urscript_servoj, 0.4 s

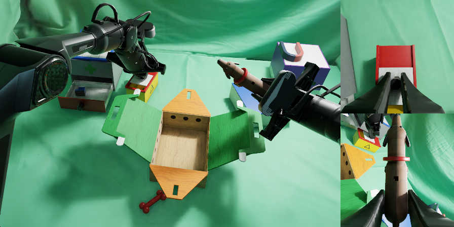R joints 10 83 -33 -42 -34 -18, 367 -142 191, 80 52 -31, 56 -45 70, 30. L joints -16 128 -106 6 38 -6, 551 145 74, 52 -13 -84, -23 -97 0, 13. Camera -130 16 575, 72 5 -69, 10 -99 4
servoj([0.1751, 1.4469, -0.5775, -0.7417, -0.5928, -0.3124]) # right
rq_move(179) # right
servoj([-0.2852, 2.2305, -1.8461, 0.1072, 0.6705, -0.1117]) # left
rq_move(221) # left

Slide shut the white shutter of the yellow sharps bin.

rq_move(255) # right
servoj([-0.2906, 2.1339, -1.6657, 0.1260, 0.5847, -0.1402]) # left
rq_move(255) # left
